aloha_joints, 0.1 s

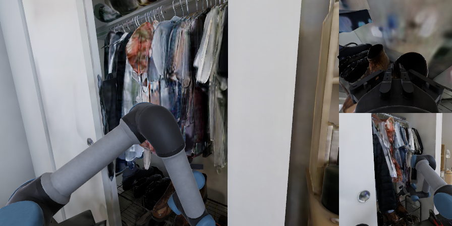R joints -207 -29 101 -199 -43 -39, 742 -28 -73, 70 47 -54, 51 -86 -8, 15. Camera -26 -464 496, 79 59 -18, 59 -81 -6
[-3.618, -0.503, 1.762, -3.476, -0.746, -0.678, 0.18]

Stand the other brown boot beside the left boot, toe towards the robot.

[-3.617, -0.496, 1.763, -3.480, -0.745, -0.677, 0.38]
